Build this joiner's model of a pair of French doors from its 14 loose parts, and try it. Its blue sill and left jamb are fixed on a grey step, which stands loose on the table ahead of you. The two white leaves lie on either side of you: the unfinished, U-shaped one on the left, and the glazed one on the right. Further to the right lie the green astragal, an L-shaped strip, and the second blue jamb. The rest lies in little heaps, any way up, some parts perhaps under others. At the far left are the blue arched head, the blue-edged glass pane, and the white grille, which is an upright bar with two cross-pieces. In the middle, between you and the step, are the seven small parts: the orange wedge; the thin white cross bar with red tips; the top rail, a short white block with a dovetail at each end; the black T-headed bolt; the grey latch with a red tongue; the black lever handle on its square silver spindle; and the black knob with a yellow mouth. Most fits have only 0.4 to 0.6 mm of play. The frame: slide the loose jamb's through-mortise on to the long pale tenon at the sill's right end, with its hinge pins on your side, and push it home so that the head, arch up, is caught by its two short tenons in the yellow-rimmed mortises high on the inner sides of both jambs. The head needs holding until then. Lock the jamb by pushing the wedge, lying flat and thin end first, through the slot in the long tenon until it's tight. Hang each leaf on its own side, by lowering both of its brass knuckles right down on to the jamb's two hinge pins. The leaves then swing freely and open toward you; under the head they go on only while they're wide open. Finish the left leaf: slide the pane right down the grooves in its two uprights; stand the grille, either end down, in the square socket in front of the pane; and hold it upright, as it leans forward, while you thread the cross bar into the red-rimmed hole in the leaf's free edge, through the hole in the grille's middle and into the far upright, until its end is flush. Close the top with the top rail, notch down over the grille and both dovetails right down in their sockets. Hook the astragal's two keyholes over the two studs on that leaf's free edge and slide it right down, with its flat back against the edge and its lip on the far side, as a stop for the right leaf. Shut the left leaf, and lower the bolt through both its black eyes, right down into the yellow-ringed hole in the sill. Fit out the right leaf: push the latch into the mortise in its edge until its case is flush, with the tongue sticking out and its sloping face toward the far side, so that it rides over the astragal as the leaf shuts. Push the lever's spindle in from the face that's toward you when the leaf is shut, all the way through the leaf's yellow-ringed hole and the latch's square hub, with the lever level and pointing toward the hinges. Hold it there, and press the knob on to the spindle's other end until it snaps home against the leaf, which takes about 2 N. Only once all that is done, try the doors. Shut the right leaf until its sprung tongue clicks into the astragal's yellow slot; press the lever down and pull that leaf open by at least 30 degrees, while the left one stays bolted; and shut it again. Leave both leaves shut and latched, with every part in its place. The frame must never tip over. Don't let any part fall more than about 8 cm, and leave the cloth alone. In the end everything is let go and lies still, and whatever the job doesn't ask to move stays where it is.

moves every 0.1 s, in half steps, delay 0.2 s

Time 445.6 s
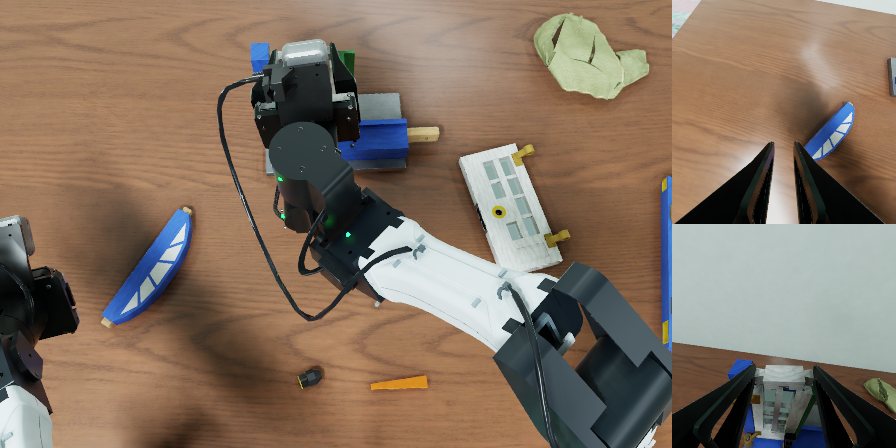C571 R492663354494507600600493506057 L417694303486575565598499522019

R503482511506504508490
R505480507505502507490
R505480507505502507490
R505478507505502507490
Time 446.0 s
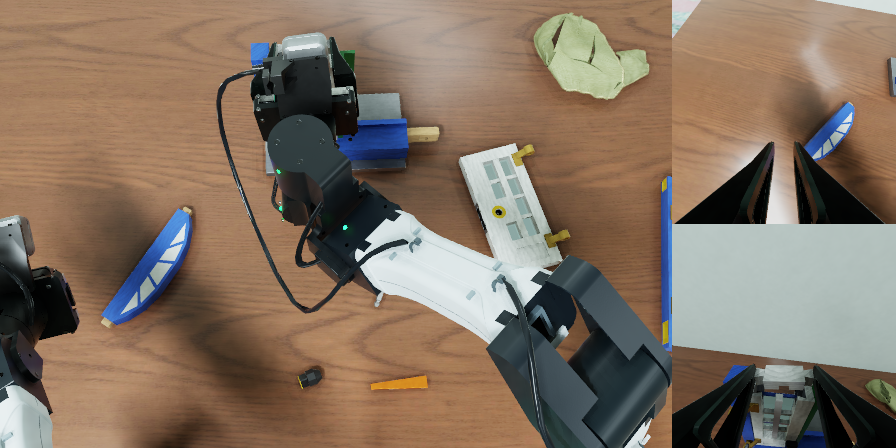C571 R492663356495506600600494505057 L417694303486575565598499522019

R506478505505502507490
R504482504504502504490
R503488503
R501490501
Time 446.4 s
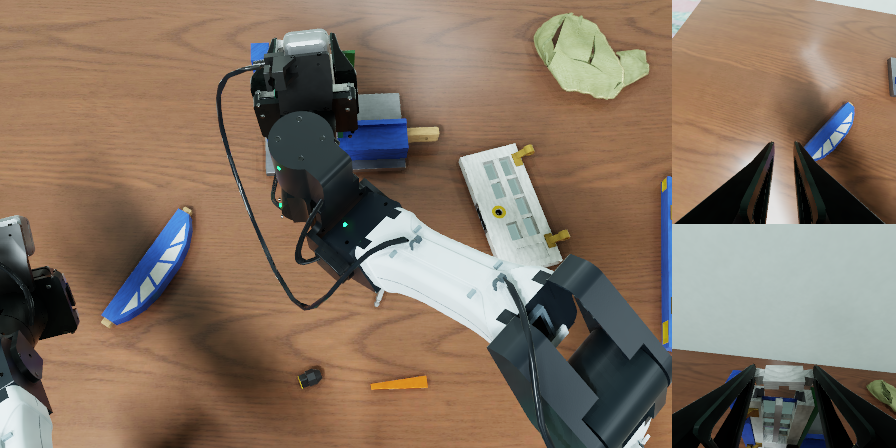C571 R492662357495505600600496505057 L417694303486575565598499522019

R503494500
R501498499
hold
hold
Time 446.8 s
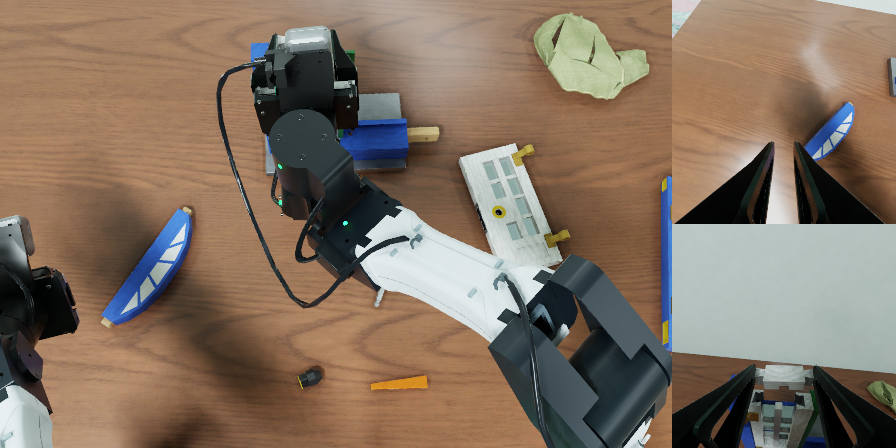C571 R492660357496504600600497504057 L417694303486575565598499522019

hold
R497504497
R494510495499500501490
R494514495
R493520493
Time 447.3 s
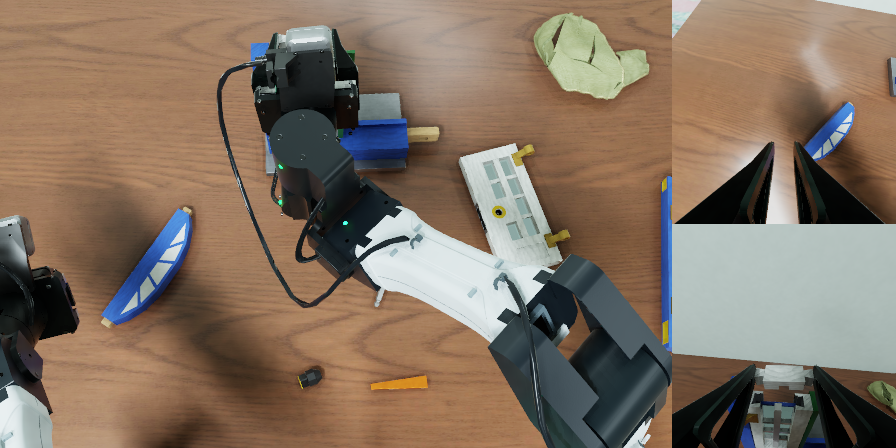C571 R493660357496503600600498504057 L417694303486575565598499522019

R493524493
R491526495
R491530495
R493530493494500497490
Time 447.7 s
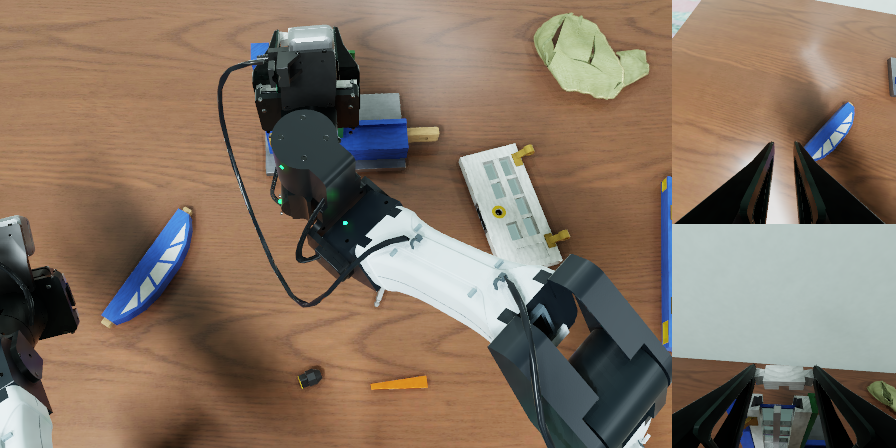C571 R493659357497502600600499503057 L417694303486575565598499522019

R494526495
R494526495
R494524495
R494520495
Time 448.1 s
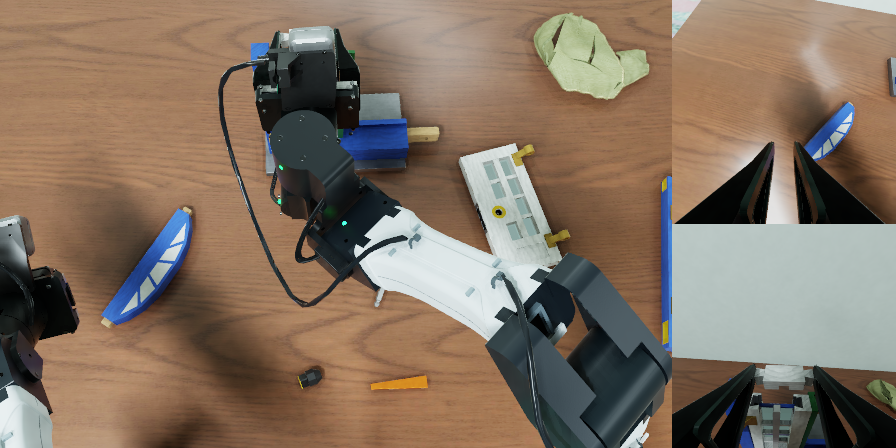C571 R493660357498502600600499502057 L417694303486575565598499522019

R497514494
R498512496
R500512497
R500508497
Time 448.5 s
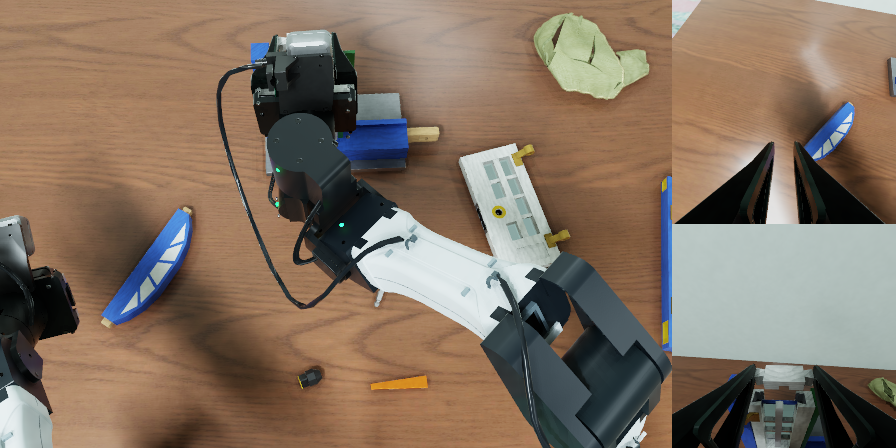C571 R492662357498503600600499502057 L417694303486575565598499522019

R500504500
hold
hold
hold
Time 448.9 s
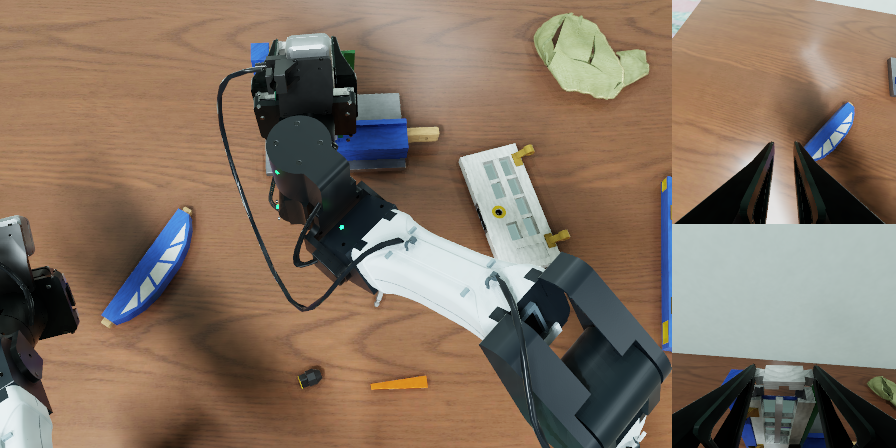C571 R492663356498504600600498503057 L417694303486575565598499522019

R499506499
R499512499
R497514497
R497512497
R497504497
hold
